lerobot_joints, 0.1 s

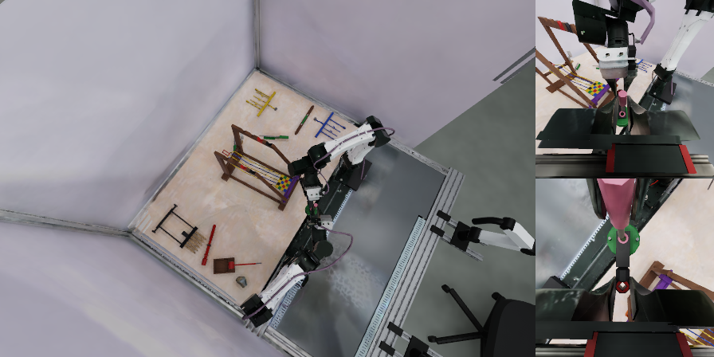R joints 53 85 69 -61 -42 -71, 102 -22 160, -45 54 -71, 78 63 -1, 25. L joints -107 36 23 14 -50 0, 57 35 252, 55 -84 1, -84 -55 2, 15. Camera 128 300 1298, 15 -24 -96, -84 -54 1
{"right_j1.pos": 52.9, "right_j2.pos": 85.2, "right_j3.pos": 68.5, "right_j4.pos": -60.8, "right_j5.pos": -41.7, "right_j6.pos": -71.1, "right_grip.pos": 28, "left_j1.pos": -106.9, "left_j2.pos": 36.0, "left_j3.pos": 23.0, "left_j4.pos": 14.1, "left_j5.pos": -49.5, "left_j6.pos": -0.4, "left_grip.pos": 16}

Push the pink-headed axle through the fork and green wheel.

{"right_j1.pos": 52.9, "right_j2.pos": 85.2, "right_j3.pos": 68.5, "right_j4.pos": -60.8, "right_j5.pos": -41.7, "right_j6.pos": -71.1, "right_grip.pos": 0, "left_j1.pos": -107.1, "left_j2.pos": 35.3, "left_j3.pos": 21.4, "left_j4.pos": 14.2, "left_j5.pos": -49.6, "left_j6.pos": -0.3, "left_grip.pos": 0}
